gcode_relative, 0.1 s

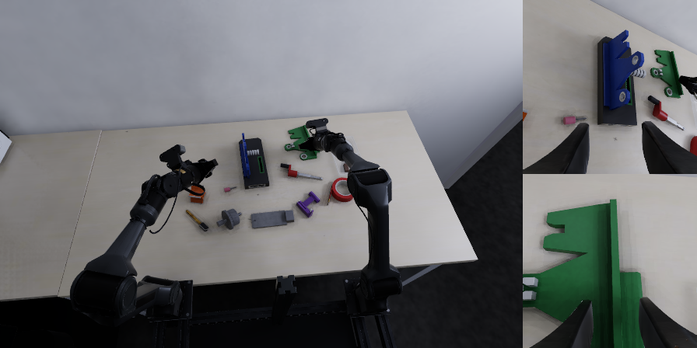R 590 -201 48, 63 14 -77, 21 -98 0, 32. L 340 190 245, 69 -33 -64, 9 -84 54, 38. Camera -173 20 1005, 54 0 -84, -2 -100 -1

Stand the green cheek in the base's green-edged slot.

T1 G91 G1 X0.1 Y0.4 Z0.3 A0.0 B0.0 C0.0 S32.4
T2 G91 G1 X0.0 Y0.0 Z0.0 A0.0 B0.0 C0.0 S38.2
